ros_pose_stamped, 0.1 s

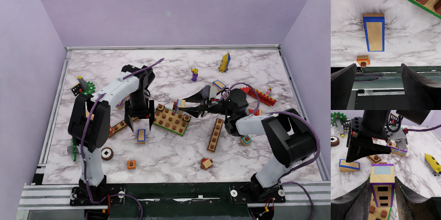R 302 -24 169, 15 99 5, 96 -16 21, 31. L 250 141 81, -21 -4 -98, 5 -100 3, 65. Camera -166 52 944, 50 -1 -87, -1 -100 0
right_pose: {position: {x: 0.3019, y: -0.0241, z: 0.1688}, orientation: {x: -0.473, y: -0.502, z: -0.597, w: 0.411}}
right_gripper: {position: 0.0313}
left_pose: {position: {x: 0.2499, y: 0.1412, z: 0.0813}, orientation: {x: 0.994, y: 0.023, z: -0.104, w: 0.019}}
left_gripper: {position: 0.0650}

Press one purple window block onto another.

right_pose: {position: {x: 0.3257, y: -0.0113, z: 0.1803}, orientation: {x: -0.466, y: -0.491, z: -0.665, w: 0.316}}
right_gripper: {position: 0.0000}
left_pose: {position: {x: 0.2628, y: 0.1430, z: 0.1185}, orientation: {x: 0.981, y: 0.104, z: -0.142, w: 0.083}}
left_gripper: {position: 0.0655}
